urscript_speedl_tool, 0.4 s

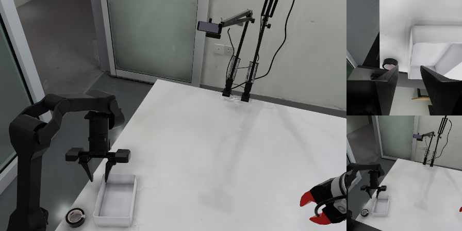R -210 729 542, -1 85 -53, 100 1 -1, 39. Camera 809, 2 65 76, 100 -3 0

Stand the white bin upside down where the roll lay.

speedl(in_tool([0.031, 0.004, 0.046, 0.00, -0.21, 0.00]), a=5)
rq_move(185)
